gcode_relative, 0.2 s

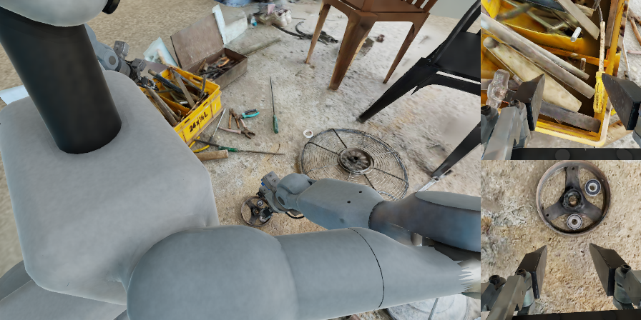R 325 -49 157, 1 24 -97, 100 -1 0, 44. L 243 655 354, 49 32 -81, 56 -83 0, 55. Camera 24 -265 996, 36 46 -81, 79 -61 0

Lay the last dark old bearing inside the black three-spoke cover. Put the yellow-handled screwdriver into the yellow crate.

M2
